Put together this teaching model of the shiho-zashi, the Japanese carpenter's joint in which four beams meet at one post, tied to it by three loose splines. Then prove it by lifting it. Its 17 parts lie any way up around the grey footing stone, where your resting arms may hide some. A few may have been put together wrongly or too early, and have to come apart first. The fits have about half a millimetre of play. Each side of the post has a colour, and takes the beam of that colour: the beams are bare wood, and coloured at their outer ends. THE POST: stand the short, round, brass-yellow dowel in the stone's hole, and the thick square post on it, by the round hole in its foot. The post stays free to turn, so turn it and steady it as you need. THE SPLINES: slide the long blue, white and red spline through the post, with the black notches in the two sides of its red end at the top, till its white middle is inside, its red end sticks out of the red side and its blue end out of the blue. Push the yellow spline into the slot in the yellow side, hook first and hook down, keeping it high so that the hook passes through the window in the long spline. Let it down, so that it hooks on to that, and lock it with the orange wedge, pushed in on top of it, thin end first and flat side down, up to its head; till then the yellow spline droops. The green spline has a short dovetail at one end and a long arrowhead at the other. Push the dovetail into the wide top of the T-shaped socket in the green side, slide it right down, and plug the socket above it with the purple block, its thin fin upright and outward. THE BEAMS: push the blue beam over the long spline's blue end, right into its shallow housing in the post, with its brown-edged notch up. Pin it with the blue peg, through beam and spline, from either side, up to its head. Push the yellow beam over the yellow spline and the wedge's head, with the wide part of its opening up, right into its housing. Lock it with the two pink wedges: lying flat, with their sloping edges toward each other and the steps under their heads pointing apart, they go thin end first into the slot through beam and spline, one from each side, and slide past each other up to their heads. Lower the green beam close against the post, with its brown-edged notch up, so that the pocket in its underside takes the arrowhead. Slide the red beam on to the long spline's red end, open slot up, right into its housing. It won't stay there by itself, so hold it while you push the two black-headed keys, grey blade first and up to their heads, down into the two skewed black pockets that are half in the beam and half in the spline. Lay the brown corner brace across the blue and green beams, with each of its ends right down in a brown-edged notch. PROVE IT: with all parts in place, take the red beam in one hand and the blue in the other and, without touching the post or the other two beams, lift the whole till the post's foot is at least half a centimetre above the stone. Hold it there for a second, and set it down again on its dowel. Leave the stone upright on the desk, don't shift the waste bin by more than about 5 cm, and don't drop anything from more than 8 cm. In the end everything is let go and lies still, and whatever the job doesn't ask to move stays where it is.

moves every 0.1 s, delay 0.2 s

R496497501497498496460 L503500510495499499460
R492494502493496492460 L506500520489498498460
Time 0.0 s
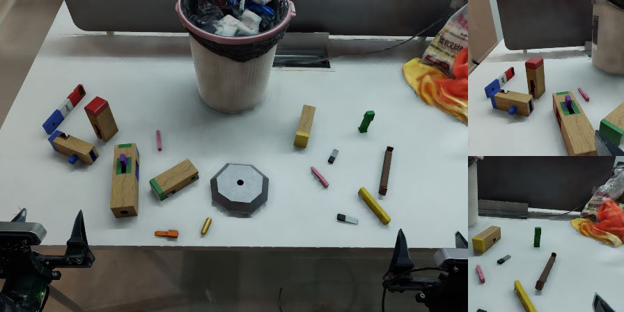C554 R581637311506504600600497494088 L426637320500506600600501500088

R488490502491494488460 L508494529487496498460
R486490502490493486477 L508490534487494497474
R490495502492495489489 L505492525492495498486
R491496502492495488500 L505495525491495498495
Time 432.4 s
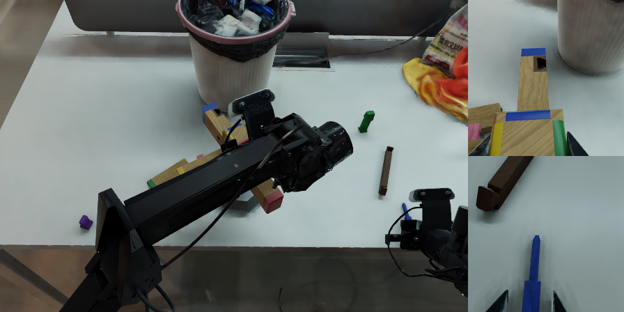C554 R597678335500571571600500500029 L504633358457550575586498550048

R501500500500501500471 L500503499
R500500500500500500471 L500503500
R500500500500500500485 L499503500
R500500500500500500491 L500502499
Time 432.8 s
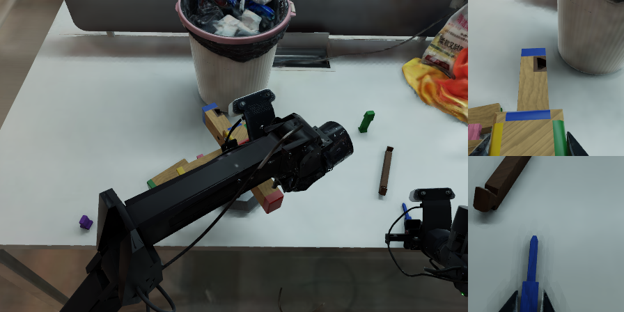C554 R597678335501571571600500499013 L504633358457550575586499550048

R500500500500500500491 L500502499
R500500500500500500491 L500502499
L500502500
L500502500
L500502499
L500502499
L500502499
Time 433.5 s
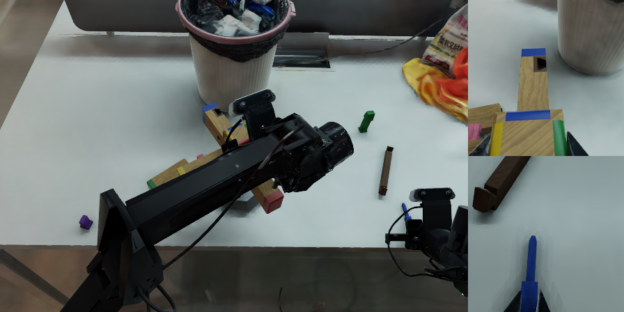C554 R597678336501571571600500499010 L504633358457549576586499550048

L501502499
L501502499
L501502499
L501502499
L501502499
L501502499
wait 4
L501501500500503499490
L500500500500507500490
L501500501500512501490
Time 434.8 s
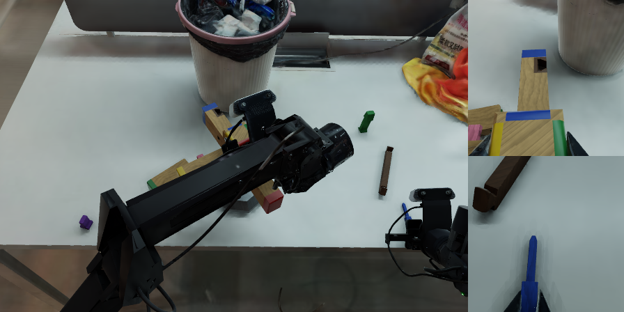C554 R597678336501571571600500499010 L504632358457548576587499550048

L503500502500516501490
R496486500500499500491 L504500502500519502490
R492472501 L505500502500520502490
R480471502500495500491 L504500502500518502490
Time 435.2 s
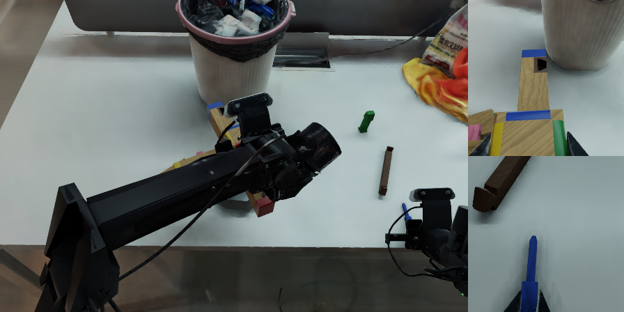C554 R597677335501571571600500499010 L503632358469548582593497537048

R469481501499493501490 L503500502500516502490
R465489499498493501490 L503500502500514502490
R466487501499494500490 L502500501501514502490
R466486503500493500490 L502500501501513501490
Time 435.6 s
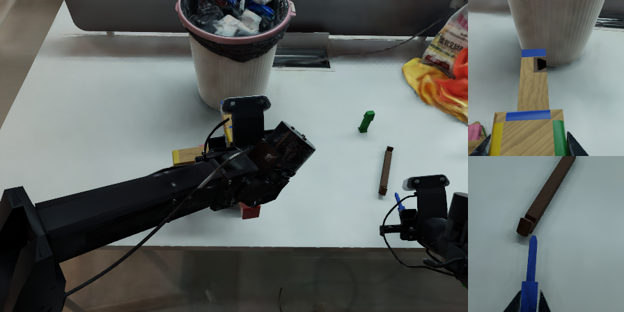C554 R589668337496570571600500507010 L504632358488549586599498515048

R466487503500493500490 L501500501501512501490
R466487502500493500490 L500500501501512501490
R465486502500493500490 L501500501501512501490
R466486503500494501490 L501500501501512501490
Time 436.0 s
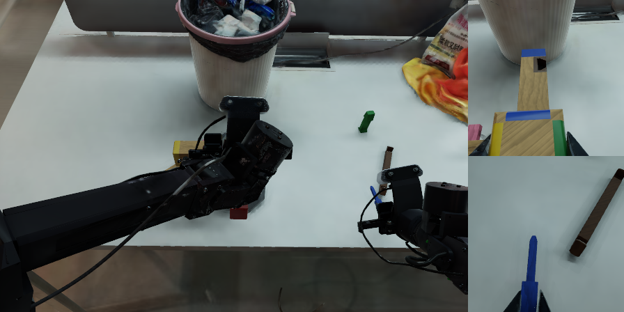C554 R576664338489571570599499517010 L505632358503549587600499497048

R466486503500494501490 L500500501501511501490
R466486503500493500490 L500501501501512501490
R466487502499493500490 L500501501501511501490
R466488502499493500490 L500501501501511501490
